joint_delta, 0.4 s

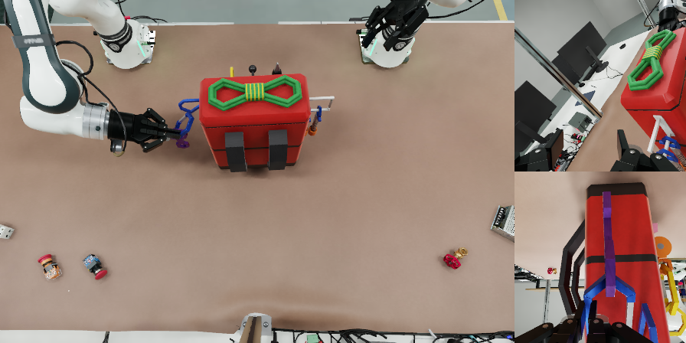R joints 57 7 -48 -132 82 109 46, 477 -218 263, -5 90 -43, -100 -5 1, 8. L joints -33 -57 17 -160 130 191 -74, 341 293 461, 75 -58 -33, -64 -49 -59, 62. Camera 863 31 1039, -33 -2 -94, -1 100 -2

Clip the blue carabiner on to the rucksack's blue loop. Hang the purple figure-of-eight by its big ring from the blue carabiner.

R511442497446476525492492 L500500500500500500500501
